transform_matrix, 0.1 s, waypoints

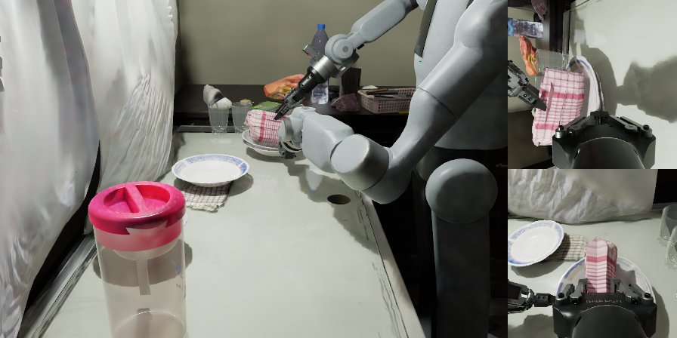R 427 -403 116, 68 22 -70, 17 -98 -14, 38. L 405 -308 41, 22 -84 -50, -13 48 -87, 3. Camera 359 1105 553, 8 -92 -38, -100 -9 0
right matrix: 0.712 0.168 0.681 0.427 0.022 -0.976 0.217 -0.403 0.701 -0.140 -0.699 0.116; gripper: 0.038
left matrix: -0.967 -0.125 0.223 0.405 -0.256 0.482 -0.838 -0.308 -0.003 -0.867 -0.498 0.041; gripper: 0.003

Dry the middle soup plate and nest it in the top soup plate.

right matrix: 0.714 0.168 0.680 0.426 0.024 -0.976 0.216 -0.411 0.700 -0.138 -0.701 0.110; gripper: 0.033
left matrix: -0.965 -0.132 0.225 0.404 -0.261 0.490 -0.832 -0.307 -0.001 -0.862 -0.507 0.038; gripper: 0.000
